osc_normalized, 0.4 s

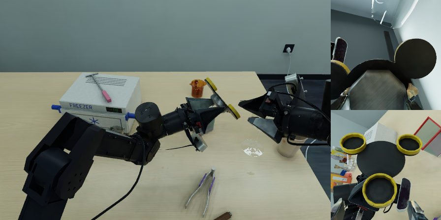R 371 -170 249, 67 65 -35, 9 -55 -83, 65. L 442 -108 213, 23 -94 27, 94 14 -31, 54. Camera -34 30 605, 76 0 -65, -1 -100 0

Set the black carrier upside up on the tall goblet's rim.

[0.139, 0.112, -0.086, 0.020, 0.016, -0.021, -0.47, 0.003, 0.004, 0.000, 0.000, 0.000, 0.000, 0.71]
